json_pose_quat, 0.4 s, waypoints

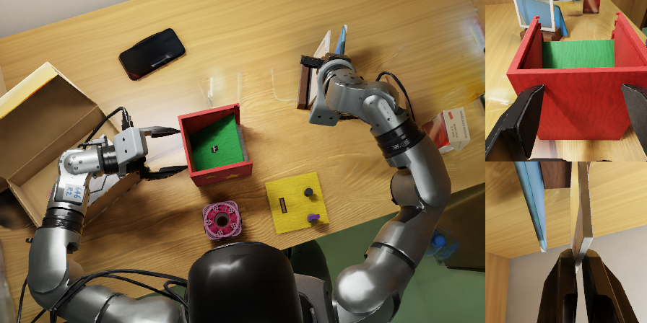R 404 -190 152, 59 -9 -80, 27 96 9, 4. L 294 97 119, 7 -96 -28, -100 -7 0, 59. Camera 97 10 942, 19 -3 -98, -15 -99 0
{"right": {"position": [0.404, -0.190, 0.152], "rotation": [0.316, 0.143, 0.938, 0.002], "gripper": 0.004}, "left": {"position": [0.294, 0.097, 0.119], "rotation": [0.408, 0.585, -0.545, 0.440], "gripper": 0.059}}

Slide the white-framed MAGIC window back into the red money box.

{"right": {"position": [0.403, -0.190, 0.160], "rotation": [0.315, 0.150, 0.937, 0.004], "gripper": 0.000}, "left": {"rotation": [0.407, 0.585, -0.544, 0.442], "gripper": 0.060}}
